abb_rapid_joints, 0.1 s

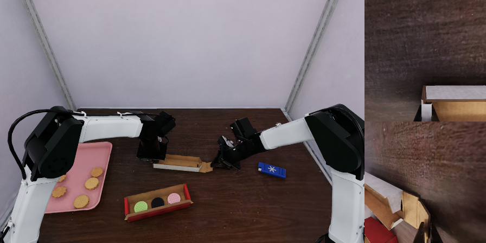R joints 27 114 63 -9 -33 38, 348 -126 19, 13 66 -74, 1 -74 -67, 7. L joints -42 127 97 -48 -11 -37, 365 106 30, 27 0 -96, -8 -100 -3, 8. Camera -161 -2 665, 77 0 -64, 0 -100 0
T_ROB_R: MoveAbsJ [26.7,114.3,62.9,-8.8,-32.8,37.7], vmax, fine, tool0;
T_ROB_R: g_MoveTo 6.8;
T_ROB_L: MoveAbsJ [-42.4,126.6,96.9,-48.5,-10.5,-36.8], vmax, fine, tool0;
T_ROB_L: g_MoveTo 8.0;

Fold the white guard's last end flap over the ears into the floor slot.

T_ROB_R: MoveAbsJ [26.7,114.3,63.2,-9.2,-32.6,37.5], vmax, fine, tool0;
T_ROB_R: g_MoveTo 5.4;
T_ROB_L: MoveAbsJ [-42.4,127.6,96.0,-46.4,-10.2,-37.4], vmax, fine, tool0;
T_ROB_L: g_MoveTo 0.0;
